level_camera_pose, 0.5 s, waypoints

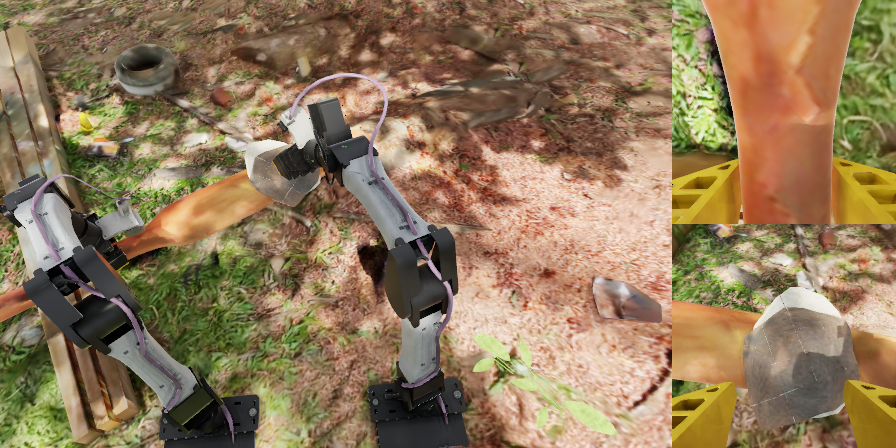R -102 636 633, -58 58 57, 70 -1 72, 66. L -495 753 446, 11 97 20, 61 9 -79, 47. Camera 918, -1 82 57, 100 1 0
R474659408442558557570499572066 L376688362511597520561509421047

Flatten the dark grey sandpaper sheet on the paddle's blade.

R477658406442558557570500571066 L376688362512597520561509421039
